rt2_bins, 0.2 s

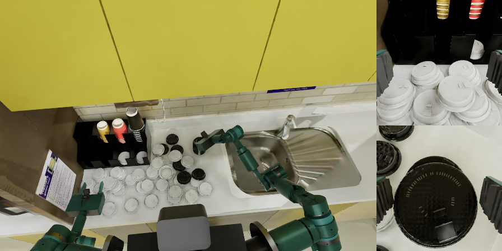R 589 -132 131, 49 30 -82, 53 -85 0, 73. L 361 461 168, 94 -3 -35, -3 -100 0, 80. Camera -96 -13 1300, 57 -3 -82, -9 -100 -2

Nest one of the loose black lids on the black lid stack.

0 133 132 127 128 128 128 29 128 128 128 128 128 128 0
